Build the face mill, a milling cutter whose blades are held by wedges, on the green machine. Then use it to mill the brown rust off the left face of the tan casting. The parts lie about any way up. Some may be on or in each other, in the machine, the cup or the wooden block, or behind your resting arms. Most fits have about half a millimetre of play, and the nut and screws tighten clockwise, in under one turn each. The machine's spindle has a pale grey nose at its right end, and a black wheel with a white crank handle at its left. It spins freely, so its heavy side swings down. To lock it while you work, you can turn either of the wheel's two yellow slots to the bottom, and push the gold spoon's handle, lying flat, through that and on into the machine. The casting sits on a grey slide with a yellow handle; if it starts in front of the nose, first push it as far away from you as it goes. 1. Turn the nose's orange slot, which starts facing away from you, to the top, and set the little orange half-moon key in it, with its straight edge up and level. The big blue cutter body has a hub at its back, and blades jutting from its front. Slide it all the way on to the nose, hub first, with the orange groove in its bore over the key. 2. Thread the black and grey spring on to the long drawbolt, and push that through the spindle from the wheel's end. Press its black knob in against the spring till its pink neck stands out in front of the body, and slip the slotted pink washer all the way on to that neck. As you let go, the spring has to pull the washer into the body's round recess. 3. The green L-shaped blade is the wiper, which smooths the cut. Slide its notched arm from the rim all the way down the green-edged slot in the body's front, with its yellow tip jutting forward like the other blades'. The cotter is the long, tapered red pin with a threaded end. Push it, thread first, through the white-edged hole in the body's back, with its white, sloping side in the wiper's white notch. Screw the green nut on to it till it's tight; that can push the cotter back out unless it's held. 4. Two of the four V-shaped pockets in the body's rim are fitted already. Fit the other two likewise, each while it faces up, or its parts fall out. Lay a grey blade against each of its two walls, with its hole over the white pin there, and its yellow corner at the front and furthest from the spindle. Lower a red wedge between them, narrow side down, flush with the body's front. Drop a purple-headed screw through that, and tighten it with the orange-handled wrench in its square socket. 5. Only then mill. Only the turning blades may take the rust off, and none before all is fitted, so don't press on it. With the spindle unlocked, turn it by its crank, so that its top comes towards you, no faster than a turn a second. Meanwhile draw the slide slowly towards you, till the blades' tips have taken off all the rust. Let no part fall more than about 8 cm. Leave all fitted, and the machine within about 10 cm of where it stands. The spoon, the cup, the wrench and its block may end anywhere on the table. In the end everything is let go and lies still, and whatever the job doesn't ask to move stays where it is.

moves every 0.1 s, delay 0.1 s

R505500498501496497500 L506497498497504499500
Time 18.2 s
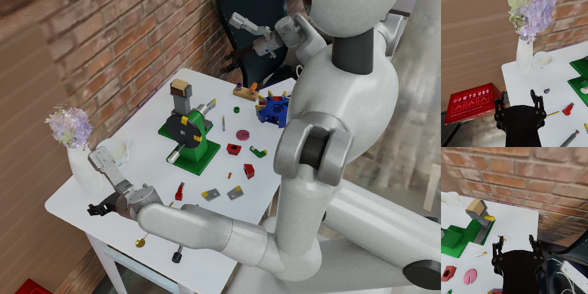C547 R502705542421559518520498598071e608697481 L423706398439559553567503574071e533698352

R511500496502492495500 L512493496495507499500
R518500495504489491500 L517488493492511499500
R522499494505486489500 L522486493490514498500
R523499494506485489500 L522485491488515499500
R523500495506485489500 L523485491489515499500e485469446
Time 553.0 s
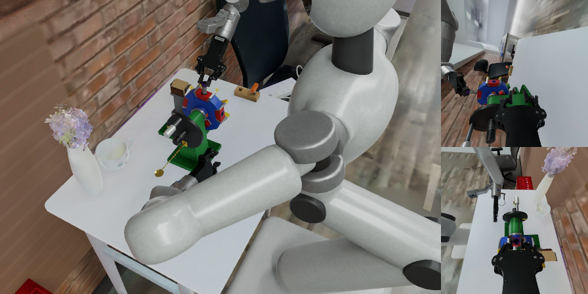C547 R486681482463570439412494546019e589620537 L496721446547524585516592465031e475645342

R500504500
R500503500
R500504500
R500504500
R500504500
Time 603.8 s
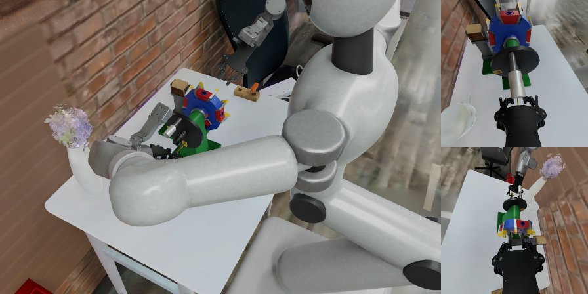C547 R501685491442565451419460543024e618626533 L463717447541567562583501444023e471628351

hold
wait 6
R495506496 L502505506
R491510492 L505510511500499499500
R492512492 L508511510
R494511494500500498500 L506510508
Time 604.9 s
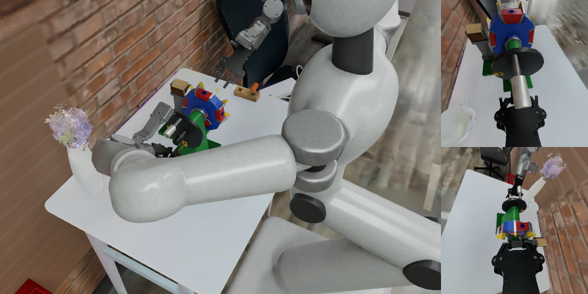C547 R498687490441564451419459543024e615625534 L464719450541566563584500445023e470630353

R495509495 L505508507
R496507496 L504506505
R497506497 L503505504
R498506498 L502504503
R498506499 L503504503
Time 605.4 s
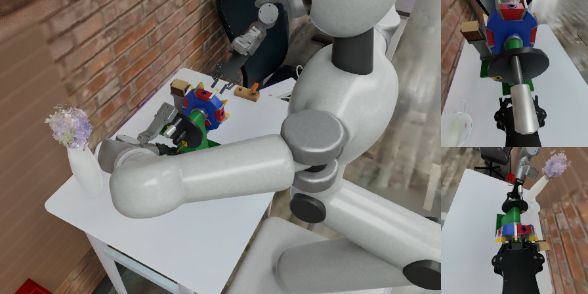C547 R496690487442565451419460543024e610625536 L466722453541566563584500445023e470632356

R497506499 L503505504
R497505498 L503505504
R498504498 L502503502
R500503500500500499475 L501502500500499500477
R501502501500500499475 L500501500500499500477
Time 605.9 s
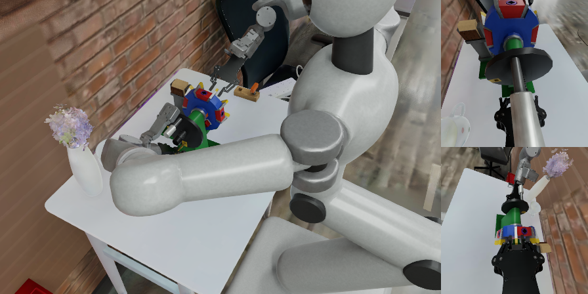C547 R494692486442565450419460542014e608625536 L467724455540566563584501446012e469633357

R501501501500501500486 L502501499500500499488
R501501501500501500494 L500500500500500500495
R501502501500500499494 L500500499500500500495
R501501501500500499494 L500500499500500500495
hold
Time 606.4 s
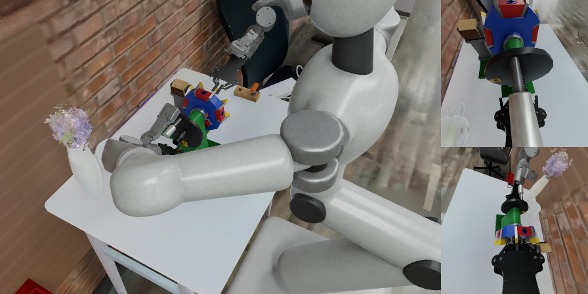C547 R494692486442565451419460543007e608625536 L468724455541566563584500446006e469633357

R501502501
R501501501
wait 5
L497500495
L494500490
L493500488
L493500489
L494500491
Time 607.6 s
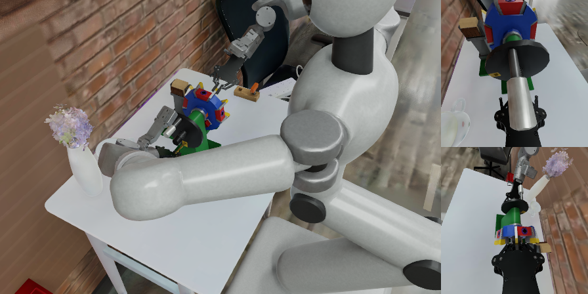C547 R494692486442565451419460543007e608625536 L465724451541566563584500446006e470632355

L497501494
L497501495
L497501494
L496500493
L496500493
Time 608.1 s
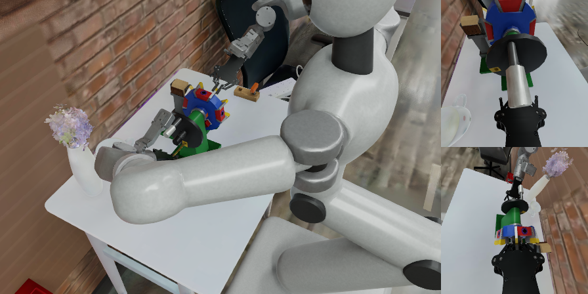C547 R494692486442565451419460543007e608625536 L464724448541566563584500446006e470632353

L496501493
L498502495
L498502498
L499501499
hold
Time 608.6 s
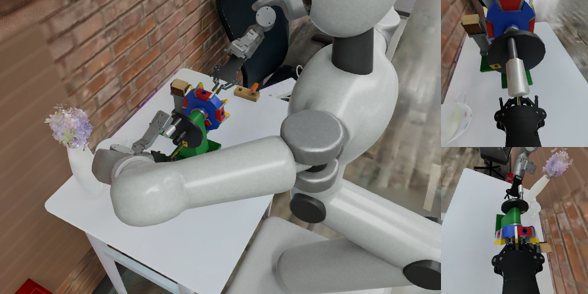C547 R494692486442565451419460543007e608625536 L463724447540566563584500446006e470632352

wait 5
L498508486498500501495
L496515473497500502495
L496514473497499501495
L499518481498499501495
L501521486
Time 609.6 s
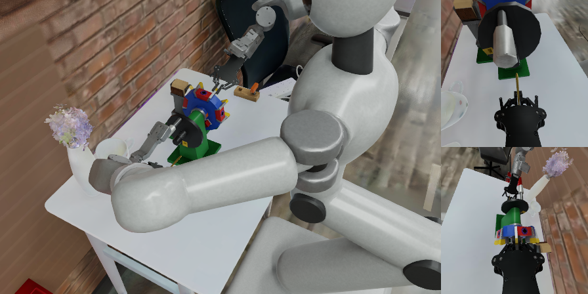C547 R494692486442565451419460543007e608625536 L461729438539569561584500446006e471633349

L500521486498500500495e503514496
L498517489e503513496
L498511494
L500509497
L500509499
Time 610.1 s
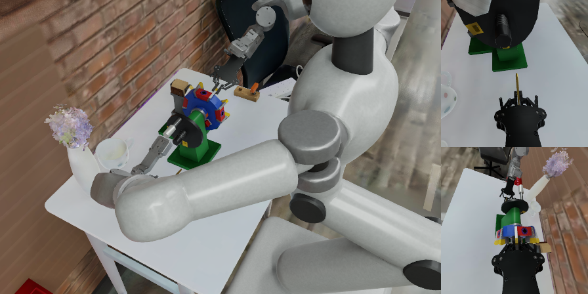C547 R494692486442565451419460543007e608625536 L461737433539571559584499446006e472638348

L500508500
L499507500
L499506500
L500506501
L500506501
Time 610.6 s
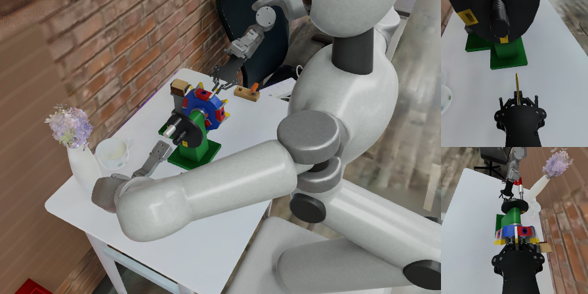C547 R494692486442565451419460543007e608625536 L461741432539571559584499446006e472640349

L500505500
L499502500
hold
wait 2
L500501502500500501495
L500503502
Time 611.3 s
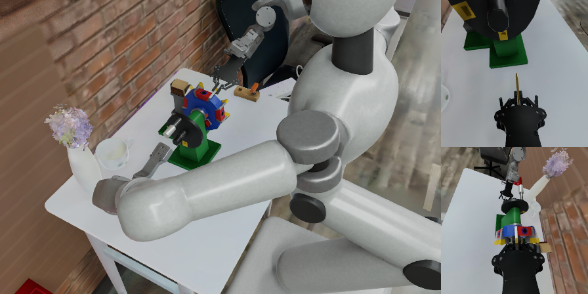C547 R494692486442565451419460543007e608625536 L461743432538571559584500446006e472641350

L502504501
L501504501
L500502500
hold
hold
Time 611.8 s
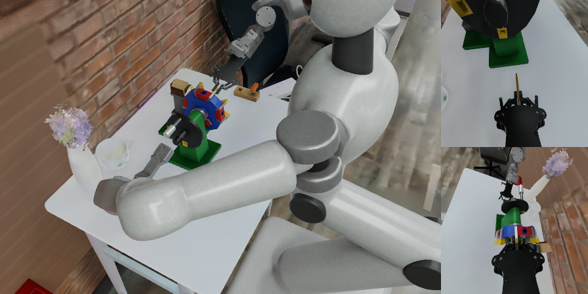C547 R494692486442565451419460543007e608625536 L461744433538571559584500446006e472642351

hold
L500500500500500501514
L500500500500500501505
hold
L504501500
L503501500
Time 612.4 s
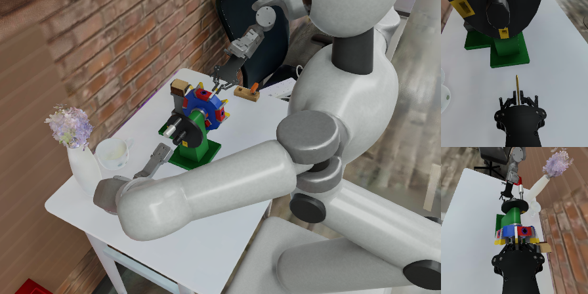C547 R494692486442565451419460543007e608625536 L461744433537571560584501446011e472641350

L502501500
hold
L498496495
L495491491
L489482486
L487477484
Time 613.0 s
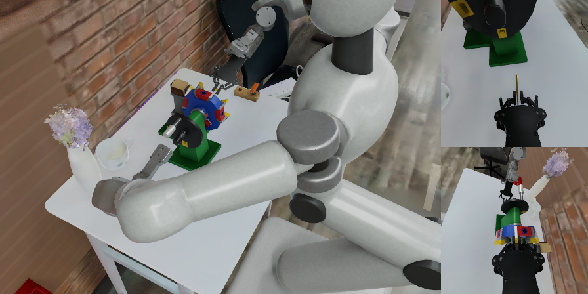C547 R494692486442565451419460543007e608625536 L460741429538571559584500446010e472640348

L490485491
L496494499
L500497501
L499497501
L498498501
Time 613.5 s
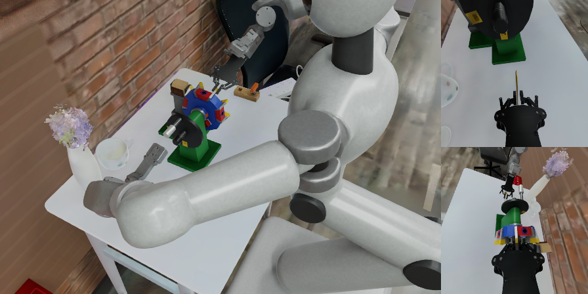C547 R494692486442565451419460543007e608625536 L458737426538571559584500446010e473637345

L498498501
L498499501
L498499501
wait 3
L499488503501499501534
L500477506502499503534
L504464510503499505523
L505456512504498505506
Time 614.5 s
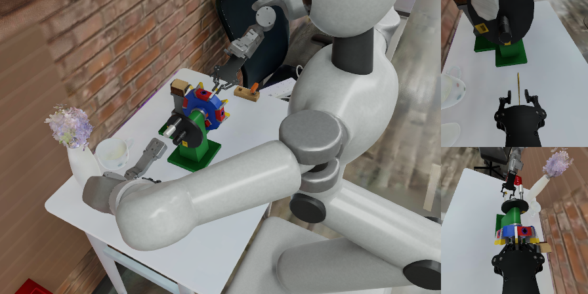C547 R494692486442565451419460543007e608625536 L457731428534572561585504447041e474633342

L505451513505498505500
L504451513504498506500
L505451514504499506500
L505451514505499506500
L504452513505498506500
